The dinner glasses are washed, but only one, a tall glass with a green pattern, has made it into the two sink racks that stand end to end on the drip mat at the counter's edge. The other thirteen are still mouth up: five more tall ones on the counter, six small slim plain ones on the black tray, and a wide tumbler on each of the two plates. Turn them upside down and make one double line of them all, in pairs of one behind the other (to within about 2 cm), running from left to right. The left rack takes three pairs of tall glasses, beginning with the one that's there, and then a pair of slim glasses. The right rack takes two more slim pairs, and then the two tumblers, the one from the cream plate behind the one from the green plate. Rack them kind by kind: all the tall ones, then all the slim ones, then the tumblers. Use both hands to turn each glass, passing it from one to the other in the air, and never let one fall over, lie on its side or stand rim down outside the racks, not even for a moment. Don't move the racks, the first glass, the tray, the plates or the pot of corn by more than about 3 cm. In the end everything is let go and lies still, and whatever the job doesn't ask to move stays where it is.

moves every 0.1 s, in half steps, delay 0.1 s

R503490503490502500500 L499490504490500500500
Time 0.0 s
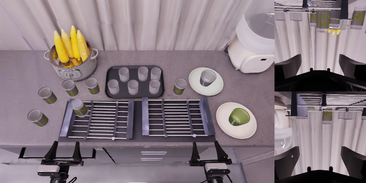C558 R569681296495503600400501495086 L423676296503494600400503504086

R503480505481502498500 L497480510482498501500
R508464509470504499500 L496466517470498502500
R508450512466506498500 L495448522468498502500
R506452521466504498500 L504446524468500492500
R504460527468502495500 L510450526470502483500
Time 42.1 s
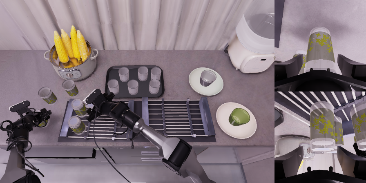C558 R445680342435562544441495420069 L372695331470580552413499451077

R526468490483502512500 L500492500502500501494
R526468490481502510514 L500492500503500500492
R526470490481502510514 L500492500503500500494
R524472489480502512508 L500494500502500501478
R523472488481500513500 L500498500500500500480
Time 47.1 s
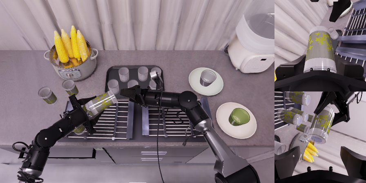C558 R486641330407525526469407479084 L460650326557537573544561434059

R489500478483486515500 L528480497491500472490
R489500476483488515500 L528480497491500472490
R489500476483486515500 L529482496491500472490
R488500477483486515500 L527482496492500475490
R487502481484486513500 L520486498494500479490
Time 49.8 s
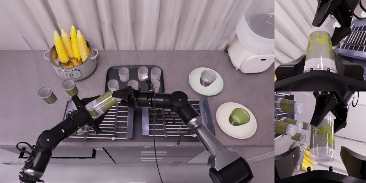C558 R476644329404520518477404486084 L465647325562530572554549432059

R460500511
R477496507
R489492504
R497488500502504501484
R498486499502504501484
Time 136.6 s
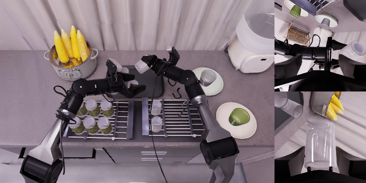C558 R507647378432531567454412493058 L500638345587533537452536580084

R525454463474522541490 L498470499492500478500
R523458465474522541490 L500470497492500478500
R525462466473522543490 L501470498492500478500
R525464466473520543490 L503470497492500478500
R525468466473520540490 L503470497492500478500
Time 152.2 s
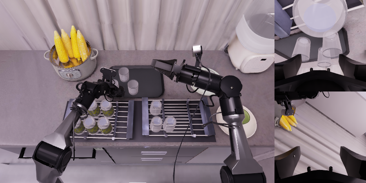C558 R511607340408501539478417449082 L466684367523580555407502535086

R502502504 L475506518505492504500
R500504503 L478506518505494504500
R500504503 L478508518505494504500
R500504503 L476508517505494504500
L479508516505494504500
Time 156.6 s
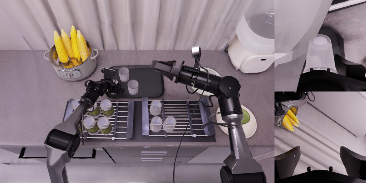C558 R512611341408503539476416450082 L463700380518580558405500530057

R503502493 L500496500503500500488
R503498490 L500496500503500500488
R502500491 L500480503504500498488
R500500490500494500500 L502466507507500498490
R502500488 L501442506507500498490
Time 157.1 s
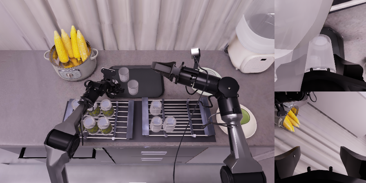C558 R512612342408503539477417450082 L463700380518580558405500530057

R502500488 L502418504507500498490
R499502492 L507410495503496490490
R499502492 L511414486499492479490
R499502492 L519426477494486467490
R498502490 L524434473490484458490
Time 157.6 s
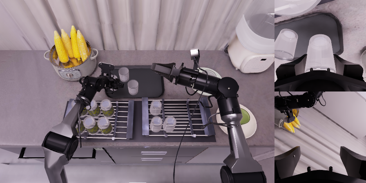C558 R512614341408503538476416450082 L465686379522578558404508526057

R496500492 L528436471488484454490
R495500491 L532436470486484450490
R493498489 L534436468488484449490
R493498489 L535436466486484447490
R493498492 L535438466486484447490
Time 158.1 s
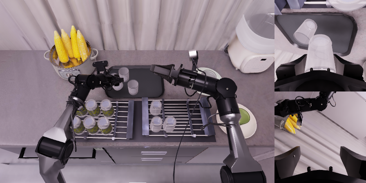C558 R511616342407504537476416451082 L470675372539574555408538513057

R495496491 L536444465482484446490
R493496489503496503500 L536446465480486448490
R492496491 L536446465479486447490
R490496490 L535446466479488447490
R492498491 L535444466479488444490
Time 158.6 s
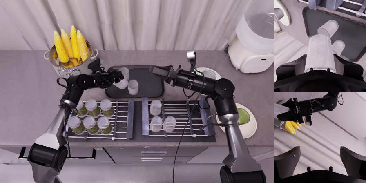C558 R510617342407504537477417450082 L475663366554565553424565498057

R491498492 L535444466479488444490
R491498492 L535442466477488443490
R489498491 L535438469477488443490
R489498491 L534438474477488443490
R489500491 L531436474477490443490
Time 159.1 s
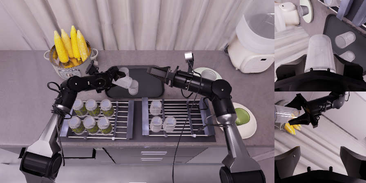C558 R508618342407503537477417450082 L480652359568552552449584483057

R489498491 L530436476474490443490
R489498491 L527436476473492442490
R489498491 L527436476473492442490
R488500493 L525436476473492442490
R488500493 L525436476473494442490
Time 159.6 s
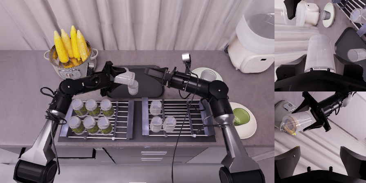C558 R507620342407503537477417450082 L484639353577535552479593469057

R488500493 L523440478473496442490
R489500494 L522446482473498447490
R491500492 L520454485477500453490
R493498492 L518472491482502468490
R493498492 L519478492484504472490
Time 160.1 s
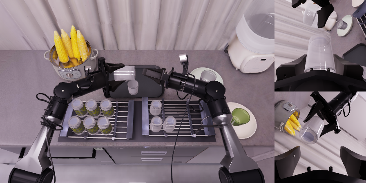C558 R505621342407503538477417449082 L485629350581520555505591460057

R493498492 L520482491483504473490
R493498492 L522482489483504473490
R493498492 L522482489484506472490
R495498491 L520482491484506472490
R495496491 L520482491483506473490
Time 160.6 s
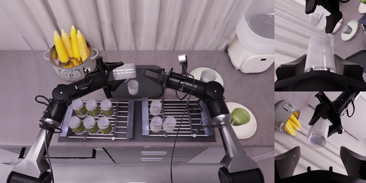C558 R504621342407503538477417449082 L486625349582515556514589456057

R495496491 L519484492485506475490
R495496491 L519490492486508479490
R496496492 L519496495488508483490
R496496492 L520500498489508486490
R497498495 L520502498490508487490
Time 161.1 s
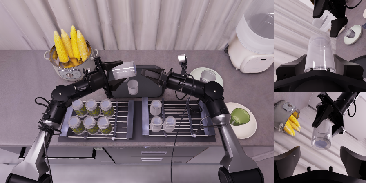C558 R504621342407502537477417449082 L486623348582511556519587455057

R498498496 L518502497490508487490
L518502497490510487490
L517502498490508490490
L513506500492508494490
L510506500495506496490
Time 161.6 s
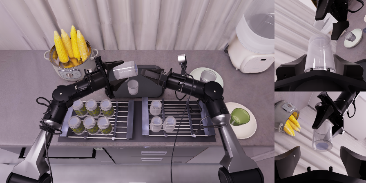C558 R504621342407502537478417449082 L488623348583509554522584451057

L506502499
L501496498
L500494497
L500496497
hold
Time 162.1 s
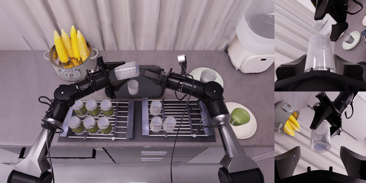C558 R504621342407502537478417449082 L488623348585509553523583450057

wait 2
R474498510
R445494520
R435496527
R439502533
R458508530
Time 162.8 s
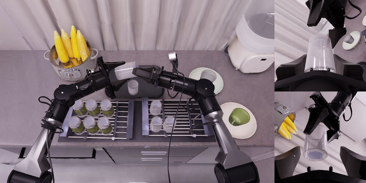C558 R494620343406502533480416449082 L488623348585509553523584450057

R472508529
R486504520
R497500513
R502498510
R505496507
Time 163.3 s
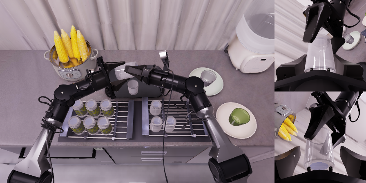C558 R490621346406502534480416450082 L488623348585509553523584450057

R503496505503504500486
R503496505504504498486
R503498505503504497492
R502498504
hold
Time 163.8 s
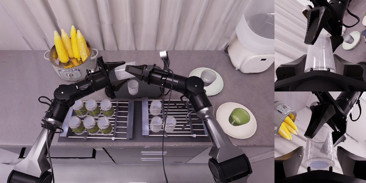C558 R490621347407503536478417449069 L488623348585509553523584450057

hold
R500498500499500502472
R500498500499500502472
R500500500500500500485
R501498498499500502486
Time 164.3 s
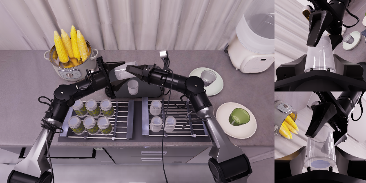C558 R490621347407503536478417449056 L488623348585509553523584450057

R500498497499500502486
hold
L499508502499500502528
L500514503499500504528
R501492498500500503490 L497514503499500504520
R504482495503500505490 L499518504
R504482495 L484518497
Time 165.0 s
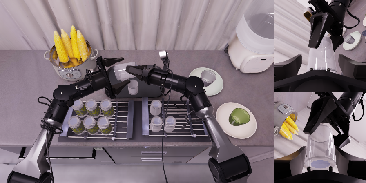C558 R490622347407503536478416450056 L488622347585508553523584451084

R503484497 L470518486496500505500
R507484495507500498490 L449520474495502503500
R509484495509500495490 L435520466493502502500
R511482493511500493490 L449522474493502502500
R509490486513498487490 L459532487500504510500
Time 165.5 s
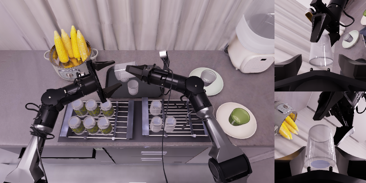C558 R490621347407504536477417449056 L478621341584509553522584451084

R505498478515496481490 L466542501506506518500
R500510472516494474490 L472556516514506527500
R496514466518494471490 L479566526519508534500
R492516460520492470490 L487574538524510537500
R488518457521490468490 L491580549524510540500
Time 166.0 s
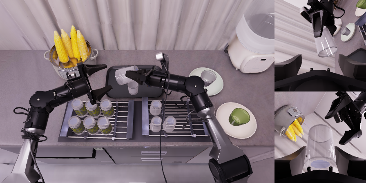C558 R490627343407518533465426442056 L472625341584514552506593464084

R486524457521488468490 L493580556527510540500
R485526462519488467490 L496578559527510540500
R485528465522488466490 L499578558527512540500
R486528470522490466490 L499578558527512540500
R487530474522490466490 L500580557528512538500
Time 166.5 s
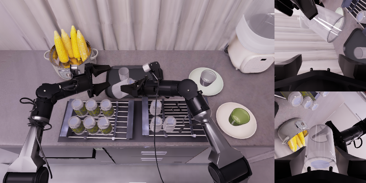C558 R486636335411538525457442431056 L471636351583525550479597486084

R486530476523490465490 L502578555530512540500
R486532479522490466490 L504576555530514540500
R485536483522490466490 L503574557531512541500
R486542489522490466490 L503574557533512539500
R486546491523490465490 L502572555533512539500
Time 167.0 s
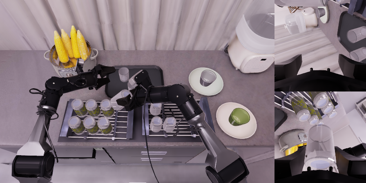C558 R482645327420556519454461420056 L470648361580535549455589510084

R487548494523490465490 L502570555533512539500
R487550497523490465490 L502568555533512539500
R486552499523488465490 L501568552534512541500
R486556501523488465490 L501568552534512541500
R485562506523488465490 L500566551534512541500
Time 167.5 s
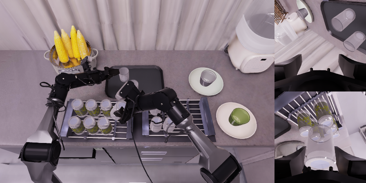C558 R479658321434573515457480412056 L470660371575542551438570534084

R485568509523488465490 L500562551534512541500
R486572511522488466490 L499558548533510539500
R489576514519488467490 L499554546533510539500
R493560518519492474490 L499542533524508530500
R496564520515494479490 L499536530523508529500
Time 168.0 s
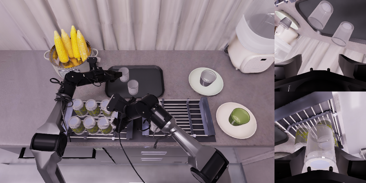C558 R475673319450585513464494407056 L470671380569548553428546552084

R497570523514494480490 L499532530524506527500
R493574525515494481490 L498532532526506529500
R497552526516496487490 L497524523518504522500
R500542526516498493490 L495524525520506524500
R503534528515498497490 L497524526521506525500
